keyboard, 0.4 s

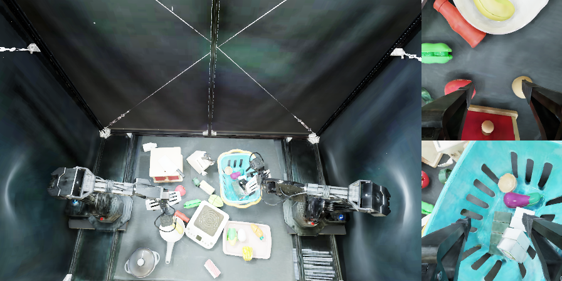R 176 1112 353, -56 71 42, 78 30 55, 60. L -179 1174 249, 1 100 1, -96 1 -28, 60. Camera 1256, 2 90 44, 100 -2 0

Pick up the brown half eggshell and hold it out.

L> a50 r3 w32 e7
